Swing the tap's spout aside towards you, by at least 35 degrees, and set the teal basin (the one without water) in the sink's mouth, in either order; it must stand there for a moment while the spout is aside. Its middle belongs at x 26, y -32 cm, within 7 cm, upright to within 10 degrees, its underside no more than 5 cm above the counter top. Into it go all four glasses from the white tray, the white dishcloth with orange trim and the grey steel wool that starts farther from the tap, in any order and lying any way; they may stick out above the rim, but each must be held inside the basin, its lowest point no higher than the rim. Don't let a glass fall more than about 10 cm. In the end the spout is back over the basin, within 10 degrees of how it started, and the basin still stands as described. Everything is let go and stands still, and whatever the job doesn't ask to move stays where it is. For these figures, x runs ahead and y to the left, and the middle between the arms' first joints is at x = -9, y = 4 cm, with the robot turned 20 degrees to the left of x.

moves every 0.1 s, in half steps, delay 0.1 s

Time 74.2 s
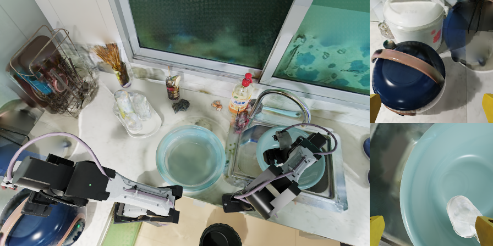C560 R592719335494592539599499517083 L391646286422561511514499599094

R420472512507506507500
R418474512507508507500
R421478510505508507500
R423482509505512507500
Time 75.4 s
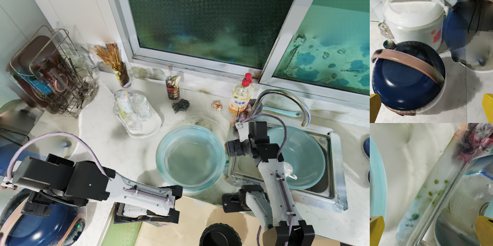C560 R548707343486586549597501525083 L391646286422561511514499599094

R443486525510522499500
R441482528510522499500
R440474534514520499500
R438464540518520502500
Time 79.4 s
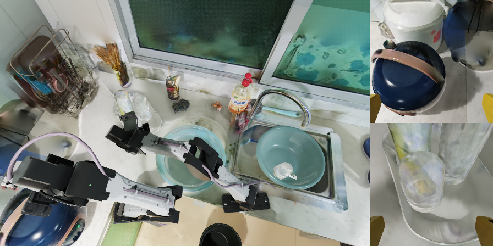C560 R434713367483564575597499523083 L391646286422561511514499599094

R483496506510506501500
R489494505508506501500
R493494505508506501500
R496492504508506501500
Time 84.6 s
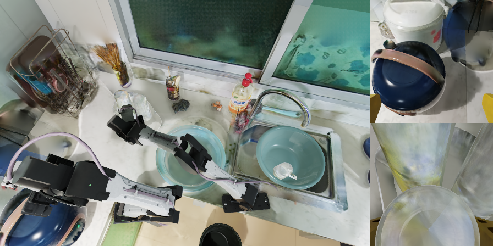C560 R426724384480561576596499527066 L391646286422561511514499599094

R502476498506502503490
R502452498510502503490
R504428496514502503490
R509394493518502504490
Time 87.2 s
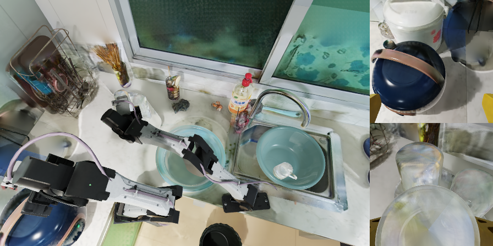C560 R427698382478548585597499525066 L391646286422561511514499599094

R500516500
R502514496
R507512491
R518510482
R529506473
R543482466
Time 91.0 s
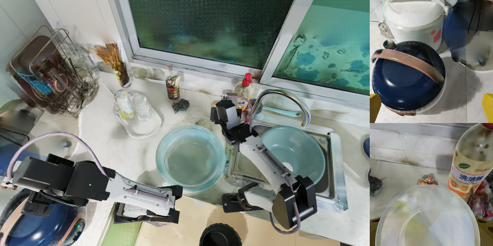C560 R538690374508558581599500490066 L391646286422561511514499599094

R570546457490502501490
R569548454490500501490
R565550452490500501490
R563550452490498501490
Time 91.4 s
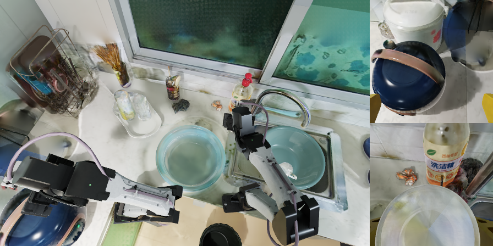C560 R552693368513559580599500484066 L391646286422561511514499599094

R561550454490498501490
R559550455490498503490
R557552455490496503490
R555552455490494503490
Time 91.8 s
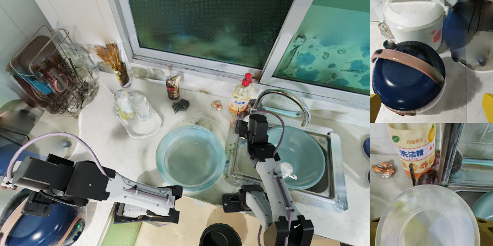C560 R565697361518560578597500478066 L391646286422561511514499599094

R553552455490492503490
R548550458489492505490
R546550458491490505490
R544550460491490507490
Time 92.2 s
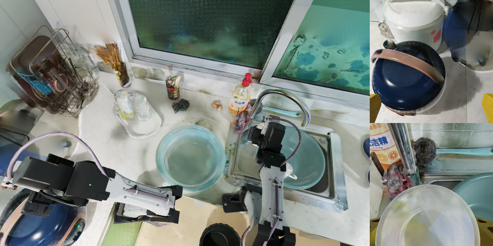C560 R579701353524562574596498471066 L391646286422561511514499599094

R542550460493488507490
R540550464495488508490
R537550465495486508490
R537554469495486510490
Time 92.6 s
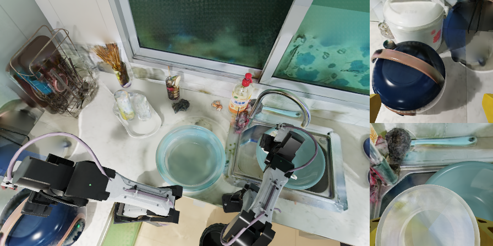C560 R592705346528564571594497465066 L391646286422561511514499599094

R537552473497486510490
R532560485499488510490
R526568497499490510490
R509576513501490510490
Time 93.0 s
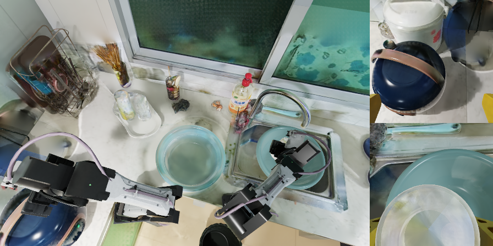C560 R603711341530567568593497463066 L391646286422561511514499599094

R494584524501494512490
R485588527499496514490
R485588529496498518490
R496588526496500518490
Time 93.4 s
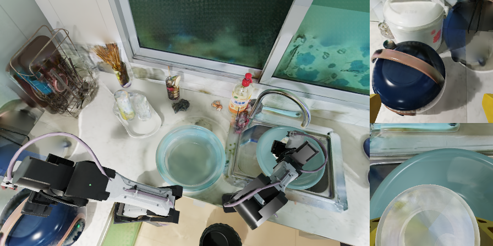C560 R608719345530566569593495464066 L391646286422561511514499599094

R504586520496502518490
R511580515496502516490
R515576513496500516490
R523566514499498514490
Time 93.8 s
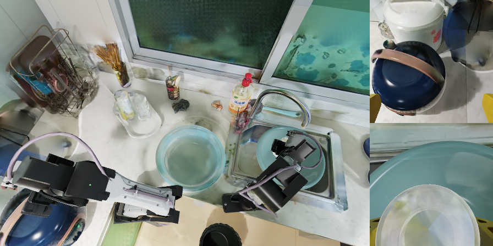C560 R613730350530567567592496462066 L391646286422561511514499599094

R533556517501496512490
R540540520505496507490
R538532522508494505490
R521526516505492507490
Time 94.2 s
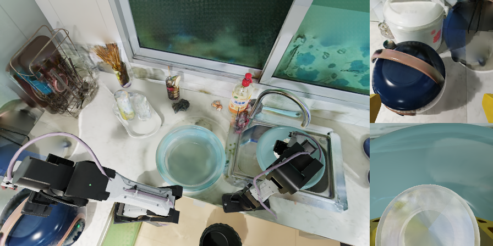C560 R620739353530570565592498460066 L391646286422561511514499599094

R509530513505492509490
R505528513505492507490
R501530510505492507490
R497526508505492507490
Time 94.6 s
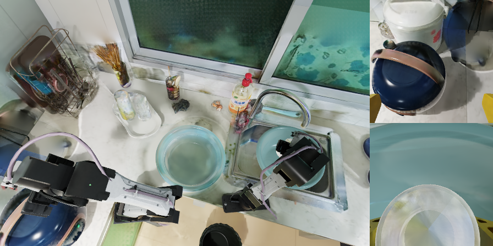C560 R624743355530570565592498461066 L391646286422561511514499599094

R495520506507492507490
R493518505507492507490
R493518505507492507490
R491522505505492509490
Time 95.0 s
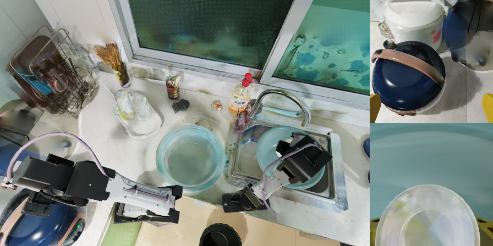C560 R626746355530570565592497461066 L391646286422561511514499599094

R491524505505494509490
R490518503505494507490
R488512503505494507490
R488508501505494507490
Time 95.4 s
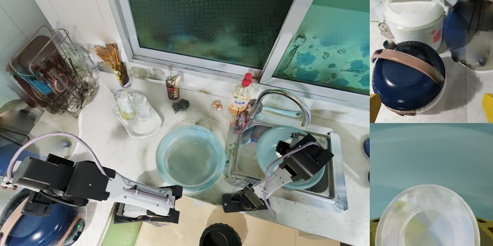C560 R626748356529570565592498461066 L391646286422561511514499599094

R486508501505494507490
R486510501505494507490
R486510501505494509490
R486510499503494508490
R488506499503496506490
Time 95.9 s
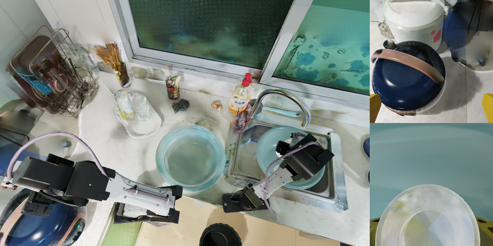C560 R626749356528569566592499462066 L391646286422561511514499599094

R490504499
R492504497
R494504497
R496506496
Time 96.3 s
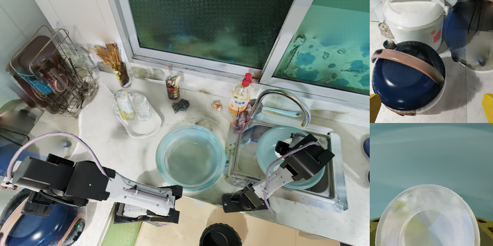C560 R625749356526569568593501464066 L391646286422561511514499599094

R496506496
R496504496
R496502498
R498502498
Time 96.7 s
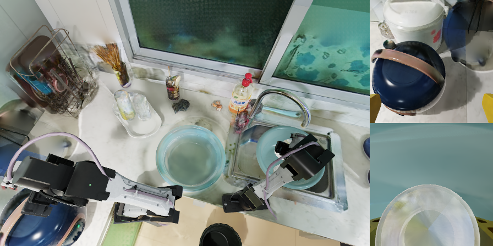C560 R625749356525569568593502464066 L391646286422561511514499599094

hold
hold
hold
R500500500500500500519
R500500500500500500519
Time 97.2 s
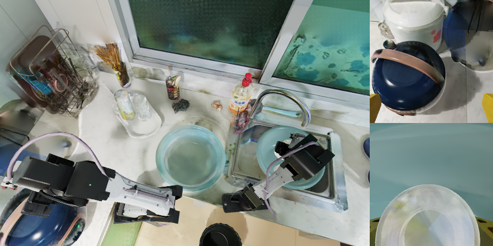C560 R625749356525569568593502464067 L391646286422561511514499599094

R500500500500500500516
R498502498
R498502498
hold
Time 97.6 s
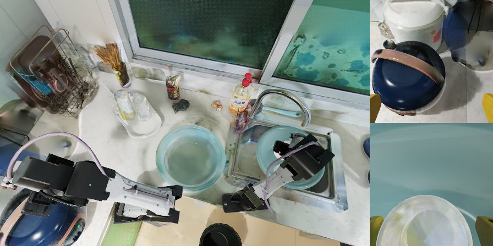C560 R625749356526568568593501464083 L391646286422561511514499599094

R495494489
R492486481
R489468469
R488452463
R482440458503498494500
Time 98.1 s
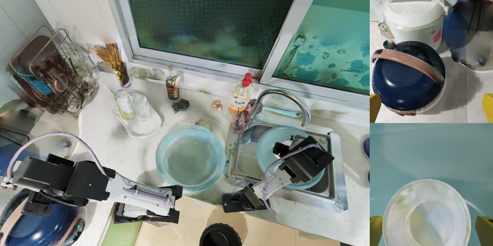C560 R623747352525570567593503462083 L391646286422561511514499599094

R476436456503498494500
R461436468503500494500
R450438481503502492500
R426436493502508496500
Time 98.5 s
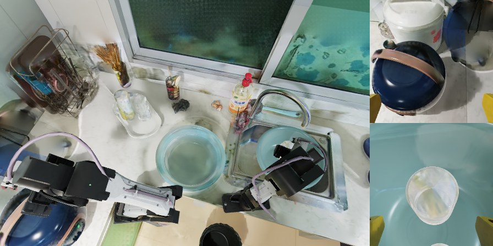C560 R618737345526570567592502461083 L391646286422561511514499599094

R410434497500514498500
R406430499500520498500
R412430496500526498500
R426444495498530500500
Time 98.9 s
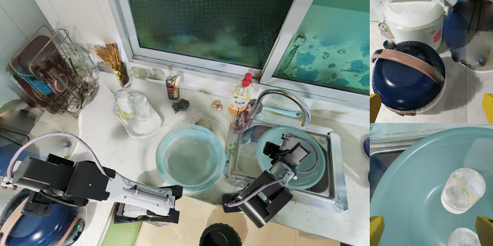C560 R601725345527569567592501462083 L391646286422561511514499599094

R442454498498534500500
R456460502500534500500
R461452512502536496500
R462440522507536493500
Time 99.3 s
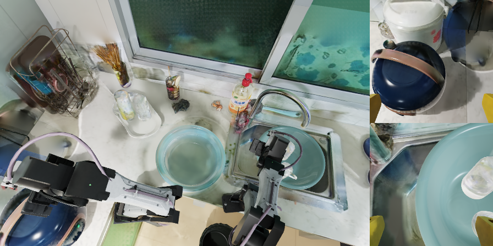C560 R585721345528573562591501458083 L391646286422561511514499599094

R463438527509536493500
R465442531511538493500
R462448537511538495500
R460454538511536495500
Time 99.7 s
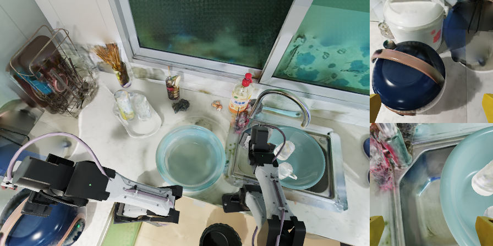C560 R573715350533573560588499452083 L391646286422561511514499599094

R458452540513536495500
R454452544515534493500
R453448548518532496500
R451452552518532496500
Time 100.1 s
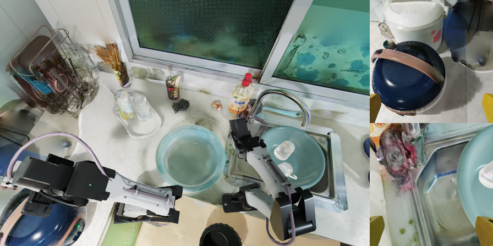C560 R563713355539575553583496445083 L391646286422561511514499599094

R447456553518530496500
R444458555518528496500
R444464559518526498500
R444468565518526498500
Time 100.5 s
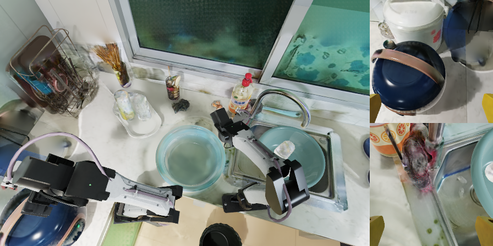C560 R552710362545575549578495437083 L391646286422561511514499599094

R444474565516524498500
R447484569516522498500
R449492573516522498500
R453498574515520495500
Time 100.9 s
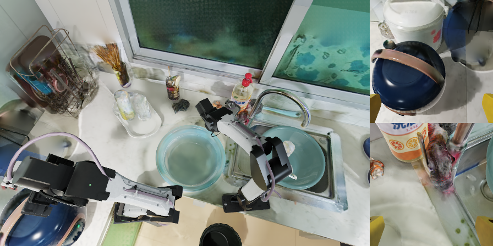C560 R543710372549574545571496430083 L391646286422561511514499599094

R457506574515518495500
R460510577515516495500
R465512575513516493500
R469516575511516493500
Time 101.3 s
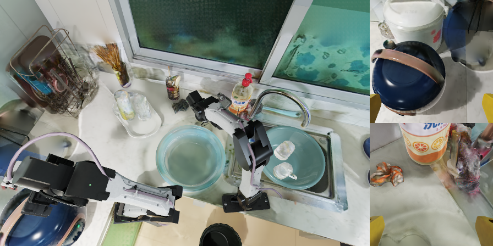C560 R536714383552574542565497424084 L391646286422561511514499599094

R473520572511514493500
R485512553511510493500
R491508547511510493500
R492504545509510493500
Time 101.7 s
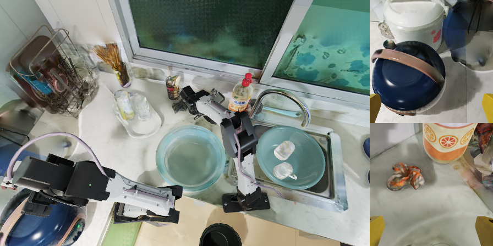C560 R531719392554574539561497421084 L391646286422561511514499599094

R491508547509508493500
R498510540509508491500
R503506534509508491500
R505502531509508491500
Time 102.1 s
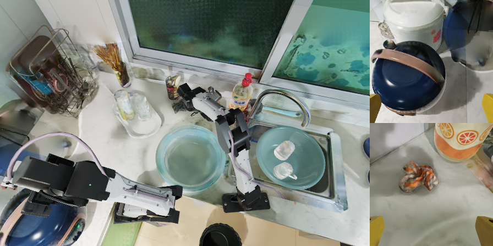C560 R528722398555574538559498419084 L391646286422561511514499599094

R505500529509508491500
R505500527507506491500
R505500527507506491500
R505500527507506491500
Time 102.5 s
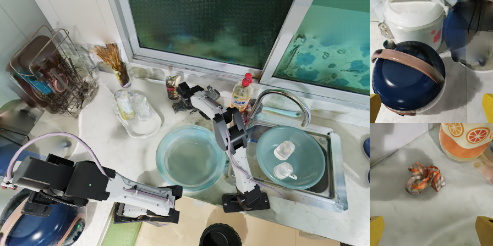C560 R527724401556574538557498418084 L391646286422561511514499599094

R508500523507506491500
R508498519507504491500
R511494515507504491500
R509492513507504491500
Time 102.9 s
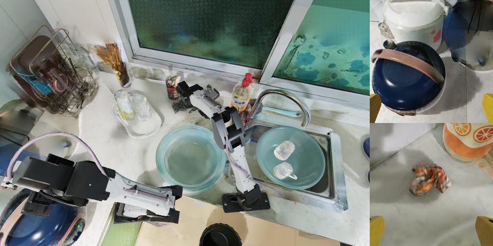C560 R526725402556574537557498418084 L391646286422561511514499599094

R509494513507504491500
R509494511507504491500
R509496509505502492500
R508496505505502494500
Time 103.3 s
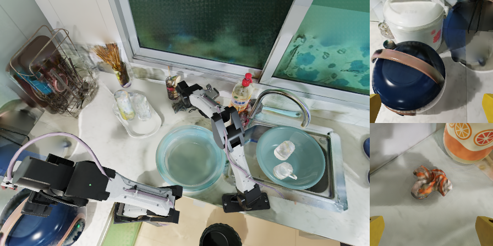C560 R527725403558572537556498417084 L391646286422561511514499599094

R504494504
hold
hold
hold
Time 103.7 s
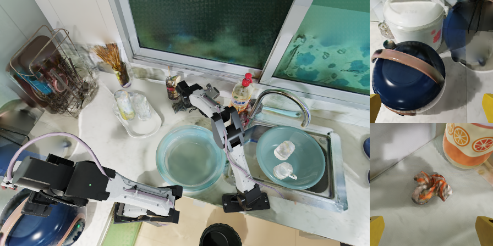C560 R528724404560570538555499417084 L391646286422561511514499599094

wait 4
R504510500498502500500
R510518503498504500500
R519530508500508500507
R527538513500512502507
R534544517500512502506
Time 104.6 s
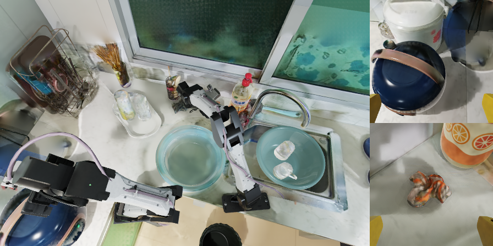C560 R530727404561570536553497415088 L391646286422561511514499599094

R532544519502510502500
R523530514502506502500
R519524510
R515526508
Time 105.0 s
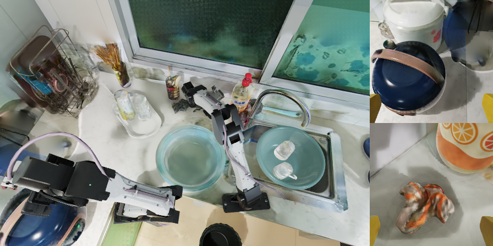C560 R535733407563570533548499412092 L391646286422561511514499599094

R518530504
R520536498492498497500
R515530491490498497500
R513528491490498497500
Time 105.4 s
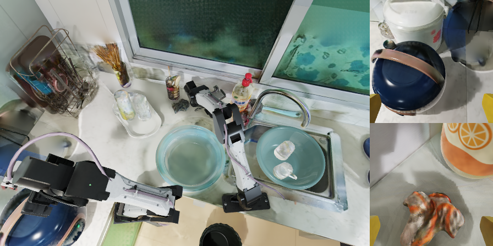C560 R537735410562570534546502411092 L391646286422561511514499599094

R513526493492496497500
R515528495492496497500
R517528494492496497500
R515528493492496497500
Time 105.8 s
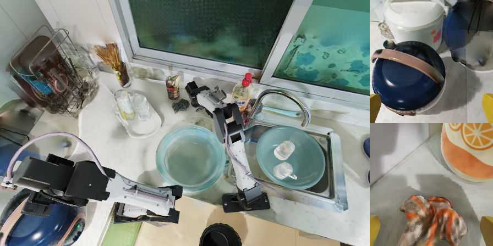C560 R539736411562570534546502411092 L391646286422561511514499599094

R511524491492496497500
R507520489492496497500
R505518488492498497500
R503516488492498497500
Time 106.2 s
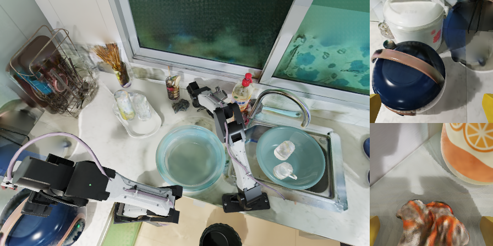C560 R540738411563570534547502412092 L391646286422561511514499599094

R503514490492498499500
R503512490494498499500
R503510492494498499500
R503510492494498499500
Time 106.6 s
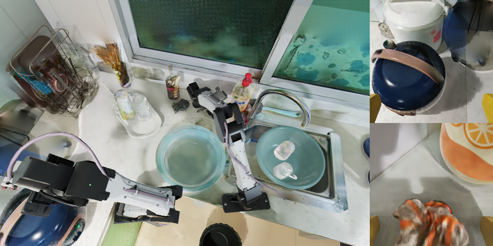C560 R540739411563570533547500412092 L391646286422561511514499599094

R500504496
R500504496
hold
hold
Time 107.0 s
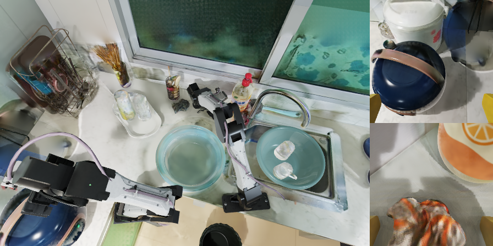C560 R540740410563571533548498412092 L391646286422561511514499599094

hold
hold
R500498500500500500460
R500498500500500500460
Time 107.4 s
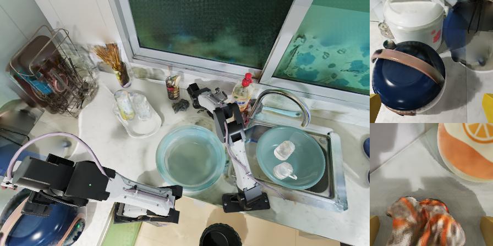C560 R540740410563571532548498412082 L391646286422561511514499599094

R500498500500500500460
R500498500500500500460
R500498502502500500460
R500498502502500500460
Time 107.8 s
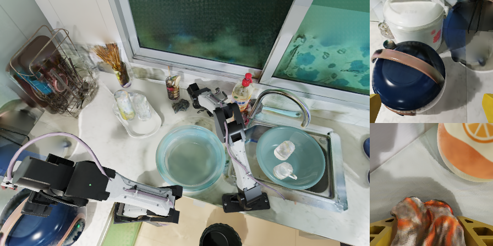C560 R540740410563571532548498412047 L391646286422561511514499599094

R500496500500500500460
hold
R500484502
R500472502
R498450504
R495428508
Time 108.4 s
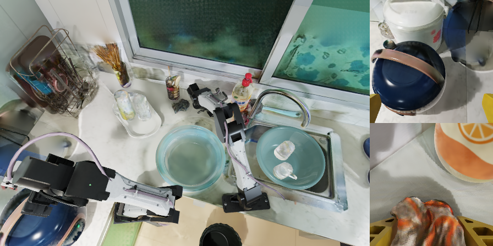C560 R541740409564571530548495412047 L391646286422561511514499599094

R492402517510500505490
R490380523516500506490
R490374525520500506490
R492374525521500508490
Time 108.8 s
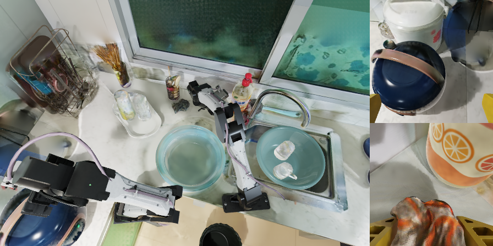C560 R541733407565571526548489413047 L391646286422561511514499599094

R492398523520500506490
R492422519518500506490
R494440516516500506490
R495446514516500506490
